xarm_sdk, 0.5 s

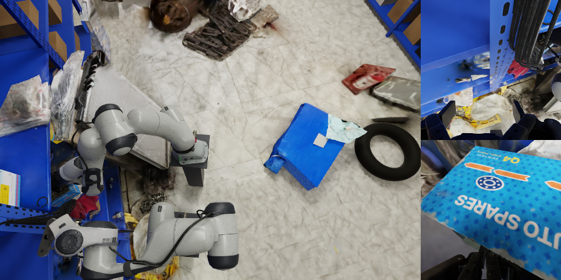R 677 64 159, 76 26 -60, -58 69 -43, 5. L 345 299 380, 45 -1 -89, 0 -100 2, 87. Camera -212 270 1443, 3 -39 -92, -100 -8 0
right.set_servo_cartesian([676.9, 63.7, 158.7, -144.2, 42.4, -114.0])
right.set_gripper_position(51)
left.set_servo_cartesian([345.3, 299.4, 379.5, 178.9, -26.6, 0.6])
left.set_gripper_position(847)

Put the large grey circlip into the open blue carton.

right.set_servo_cartesian([673.0, 62.4, 162.3, -143.8, 41.9, -113.7])
right.set_gripper_position(210)
